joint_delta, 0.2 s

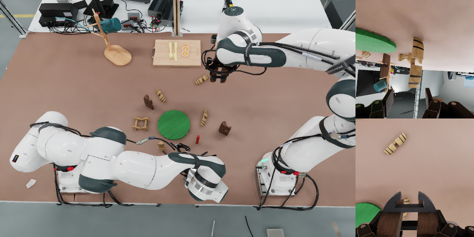R joints 47 -7 -9 -127 -1 119 44, 394 -218 273, -2 -1 -100, -8 -100 1, 83. L joints -112 60 13 -73 26 66 23, 51 37 112, 66 70 -26, -74 66 -12, 54. Camera -281 -27 1123, 44 2 -90, 2 -100 -1

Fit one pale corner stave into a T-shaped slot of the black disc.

R495485489478495521444460 L515506487516485503527499
